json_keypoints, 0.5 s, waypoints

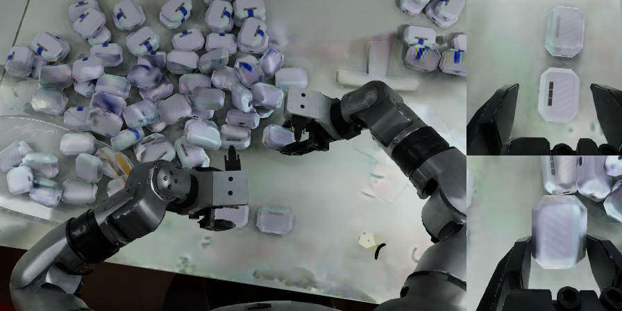R 311 -92 44, 1 64 -77, 97 -19 -14, 43. L 203 9 56, -9 -58 -81, -99 13 1, 59. Camera 83 15 732, 28 -2 -96, -8 -100 0
{"right": {"points": [309.4, -168.5, 136.5, 280.6, -86.3, 48.2, 341.5, -98.3, 39.5]}, "left": {"points": [213.6, 77.8, 153.9, 164.3, 13.6, 56.9, 242.4, 3.7, 55.8]}}

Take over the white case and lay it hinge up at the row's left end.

{"right": {"points": [310.0, -175.3, 141.3, 302.7, -84.8, 62.3, 322.0, -88.6, 58.7]}, "left": {"points": [222.7, 91.4, 156.2, 171.2, 13.8, 70.6, 250.4, 5.7, 67.4]}}
